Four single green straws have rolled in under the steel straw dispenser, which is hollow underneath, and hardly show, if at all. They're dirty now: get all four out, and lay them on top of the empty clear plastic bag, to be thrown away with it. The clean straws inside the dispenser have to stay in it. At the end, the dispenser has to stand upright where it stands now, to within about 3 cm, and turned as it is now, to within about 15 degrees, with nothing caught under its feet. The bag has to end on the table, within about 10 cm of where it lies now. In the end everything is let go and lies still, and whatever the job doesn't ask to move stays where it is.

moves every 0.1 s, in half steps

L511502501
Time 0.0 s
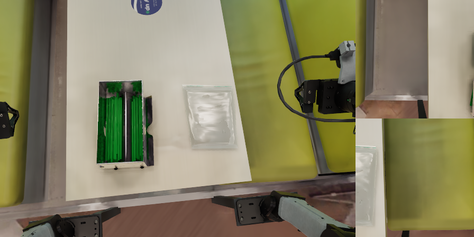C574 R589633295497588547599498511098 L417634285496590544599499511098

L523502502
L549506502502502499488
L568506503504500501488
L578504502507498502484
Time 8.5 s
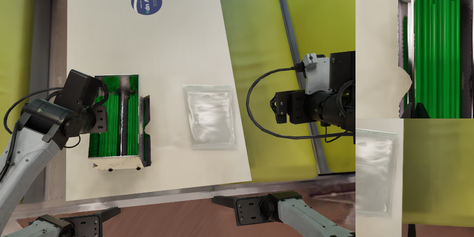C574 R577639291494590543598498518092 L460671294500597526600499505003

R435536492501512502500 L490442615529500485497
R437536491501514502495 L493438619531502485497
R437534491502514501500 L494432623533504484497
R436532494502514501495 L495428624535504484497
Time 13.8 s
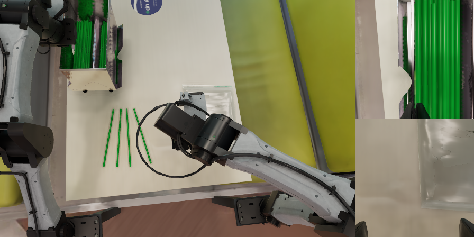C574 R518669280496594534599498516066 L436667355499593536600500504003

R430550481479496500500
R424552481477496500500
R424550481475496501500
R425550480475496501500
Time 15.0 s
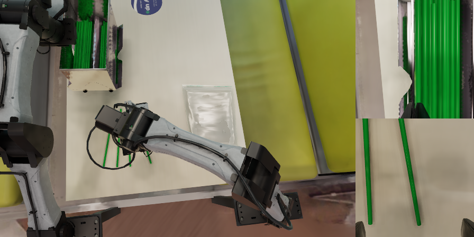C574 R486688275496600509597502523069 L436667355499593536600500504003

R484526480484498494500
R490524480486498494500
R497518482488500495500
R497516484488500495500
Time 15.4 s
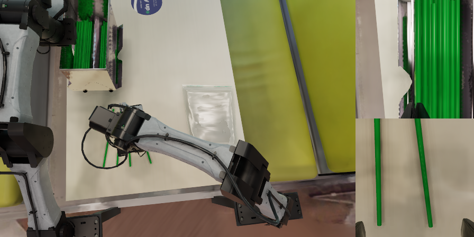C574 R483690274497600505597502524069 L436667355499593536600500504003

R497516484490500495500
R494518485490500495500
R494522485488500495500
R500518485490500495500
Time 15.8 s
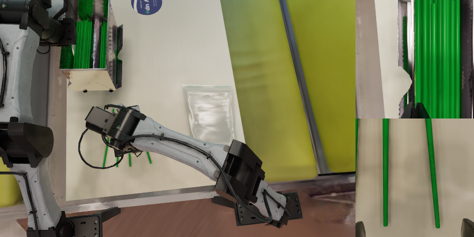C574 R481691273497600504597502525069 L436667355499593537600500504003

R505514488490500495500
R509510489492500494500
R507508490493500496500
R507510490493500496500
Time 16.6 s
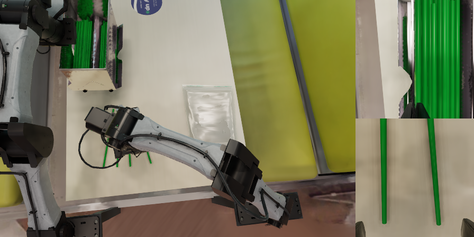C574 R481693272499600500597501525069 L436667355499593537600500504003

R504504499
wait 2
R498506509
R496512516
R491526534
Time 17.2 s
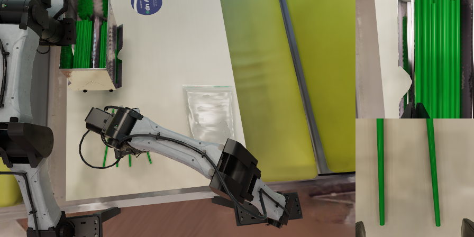C574 R481694271500600499597500525069 L436667355499593537600500504003

R483534549
R484522546
R486522546
R486518539503496503500
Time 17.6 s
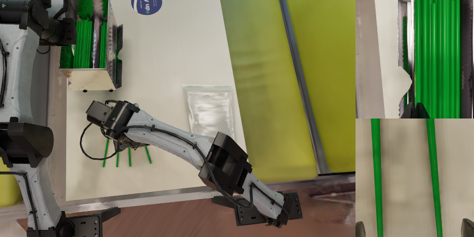C574 R480700277501600498597499524069 L436667355499593537600500504003

R484518538504494505500
R489522532
R491520528
R488516524
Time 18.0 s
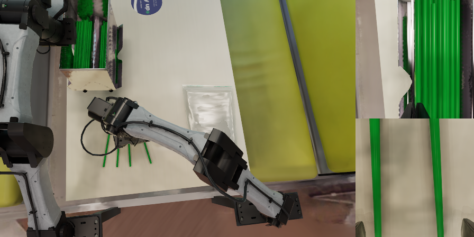C574 R479704280501600498597499526069 L436667355499593537600500504003

R488514522
R489508520
R489508520
R490510517
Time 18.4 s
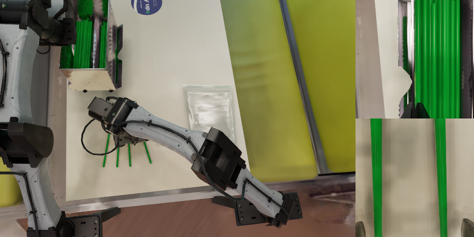C574 R479706281501600498596500526069 L436667355499593537600500504003

R492512517
R494512514
R498512513
R499510511
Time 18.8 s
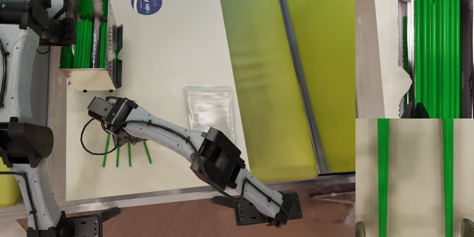C574 R478707282500600499596501526069 L436667355499593537600500504003

R501508510
R501508510
R501508510
R503508510
R503506510
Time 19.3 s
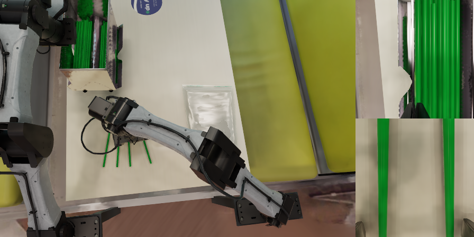C574 R478708282499600499596501526069 L436667355499593537600500504003

R502504506
hold
hold
hold
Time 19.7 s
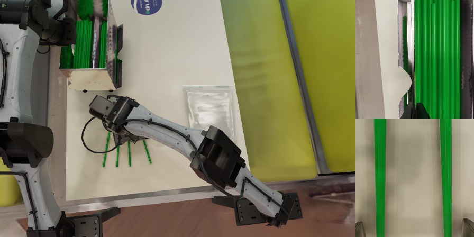C574 R478708283499600500596501526069 L436667355499593537600500504003

hold
R500504500
R500508500
R500508500
R500506500
R502506499
R502506499
R502506499
R502506499
R501506498
R502506499
R502506499
R502506499
R502506499
R502506499
R502506499
R502506499499500498460
R502506499499500498460
R503506497498500499460
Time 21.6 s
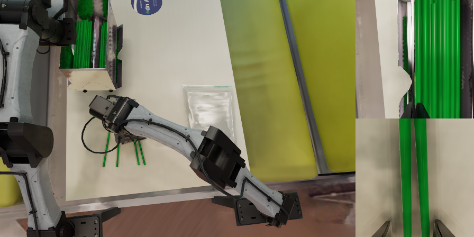C574 R478708283499600500596501527026 L436667355499593537600500504003

R503506497498500499477
R503506497498500499485
R503506495
R503506495
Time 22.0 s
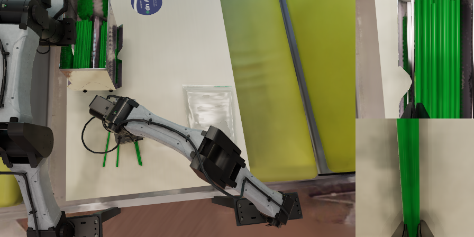C574 R478708283499600501596501527009 L436667355499593537600500504003

R501506498
R501506498
R503496497
R504486499
R510462499
R517440501
R537424506
R550410515
R564402521502502506500
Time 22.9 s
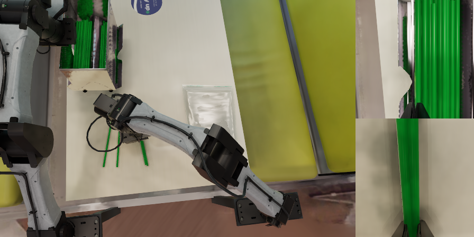C574 R484707284504600497596497527009 L436667355499593537600500504003

R570394525503502510500
R569402528506500513500
R569418528506498515500
R569436528508498514500
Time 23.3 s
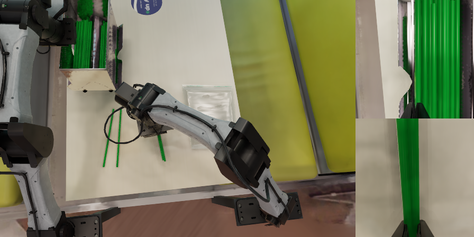C574 R497701286506600495597495525009 L436667355499593537600500504003

R566444533509496516500
R563446536511496518500
R561444538511496518500
R561444538511496518500
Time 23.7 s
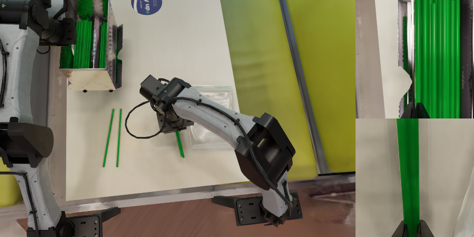C574 R513701290506600494597496524009 L436667355499593537600500504003

R561446538513496517500
R563448538513496515500
R565450537513494515500
R566450539513494515500
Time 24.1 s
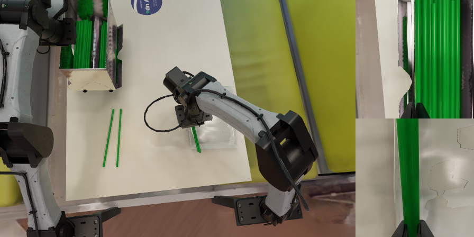C574 R527700293505600494597497524009 L436667355499593537600500504003

R567452537512494513500
R567452537512494513500
R564454535514494513500
R542454529514494511500
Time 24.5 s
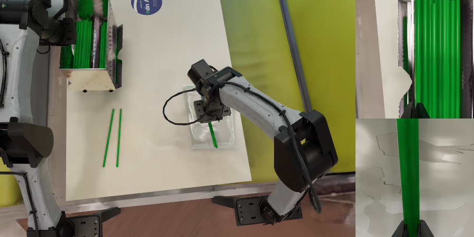C574 R539700297504600493597498524009 L436667355499593537600500504003

R533458528514494511500
R527460528514494511500
R528462523513496509500
R521468523513496509500
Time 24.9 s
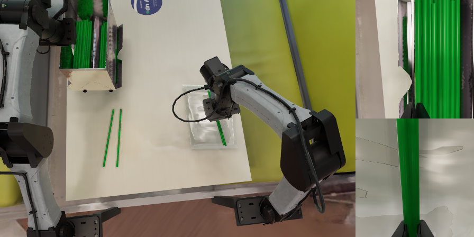C574 R547701299503600493597499525009 L436667355499593537600500504003

R509474522515496510500
R499474519515496508500
R495474520515498508500
R492474523515500508500
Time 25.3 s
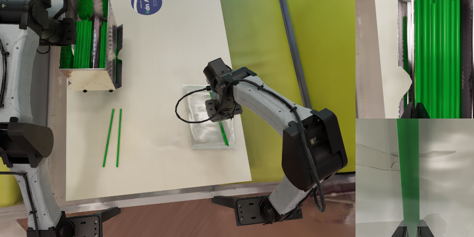C574 R548703299503600493596499526009 L436667355499593537600500504003

R495478520513500509500
R497480518512500507500
R497482518510500507500
R496482516510502507500
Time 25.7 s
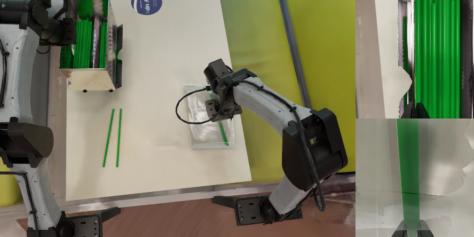C574 R548704299502600495596500527009 L436667355499593537600500504003

R496480516510502505500
R496478514508502506500
R496476514508502506500
R496476514508502506500
R496476514508502506500
R496476514508502506500
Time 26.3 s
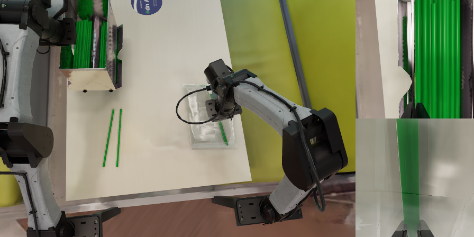C574 R548705300501600496596500527008 L436667355499593537600500504003

R495478512508502506500
R495478510507500504500
R494480508506500505500
R495484506
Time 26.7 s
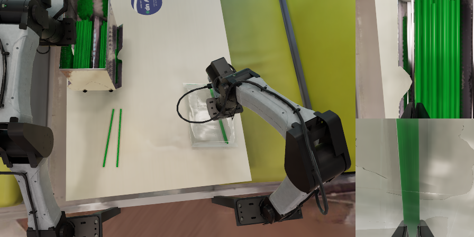C574 R548703301500600498597501526008 L436667355499593537600500504003

R497492503
R499496502
R499496502
R499496502
R499496502
hold
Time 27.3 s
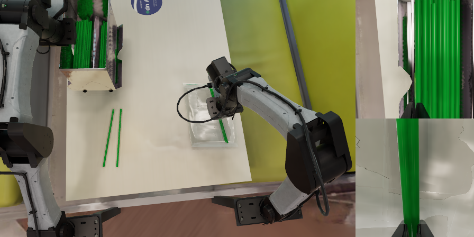C574 R548702301499600499597501526008 L436667355499593537600500504003

hold
hold
hold
hold
R500500500500500500516
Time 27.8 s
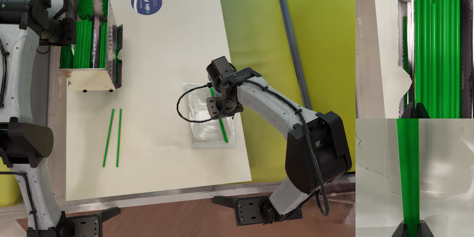C574 R548702301499600499596501526011 L436667355499593537600500504003

R500500500502500499516
R500500500502500499511
hold
hold
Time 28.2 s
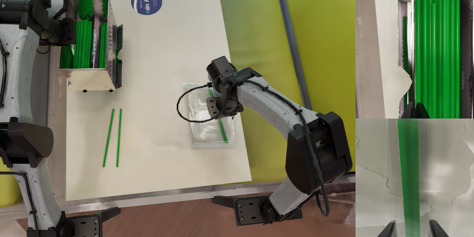C574 R548702301499600499596501526024 L436667355499593537600500504003

hold
R499490498
R499478498
R493460496
R484444494
R460452485502502501505
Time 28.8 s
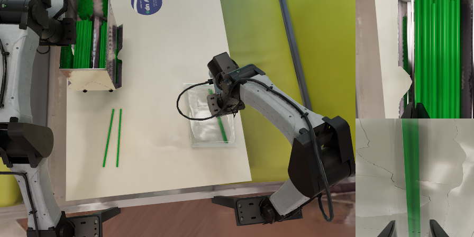C574 R548697302498600501596501526024 L436667355499593537600500504003

R442468471504502501505
R426490459504504499506
R422500462506506498500
R424504468508510500506
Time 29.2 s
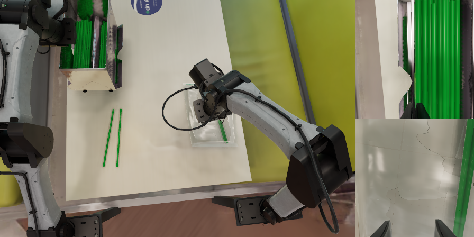C574 R535693296497600504596502529032 L436667355499593537600500504003

R424504474512512499500
R421504479513512500506
R417504480515512500500
R416506485515512500506
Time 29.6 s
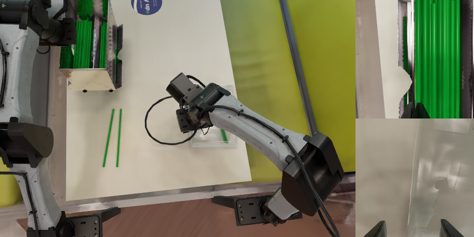C574 R522692290495599509596502528039 L436667355499593537600500504003

R416512485515512500500
R418516484512512499506
R418516484512512499500
R416514485514512498506
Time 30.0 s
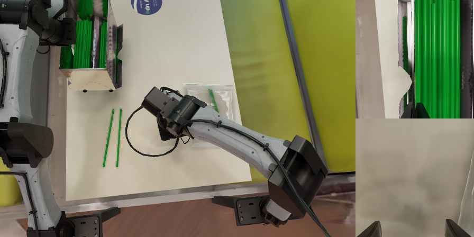C574 R508692285494599515596502527047 L436667355499593537600500504003

R416514483514512498500
R418516482514512498506
R422516481514512498500
R425518480515512496506
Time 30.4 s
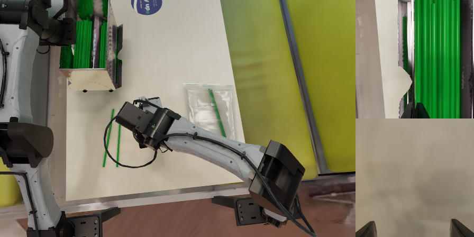C574 R493692281491597521597503526054 L436667355499593537600500504003

R425518478515512496500
R425518478515512494506
R427520479515510494500
R429520479515510494506
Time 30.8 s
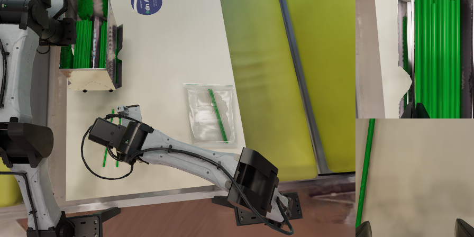C574 R478692277490596527597504524061 L436667355499593537600500504003

R433522478514510492500
R433522478514510492505
R461524486512510490500
R493526496507508490500
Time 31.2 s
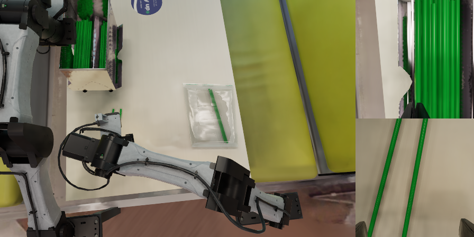C574 R466692272488594531597505524066 L436667355499593537600500504003

R516526504505508488500
R515524508505506490500
R512524511505506490500
R511524509506506492500
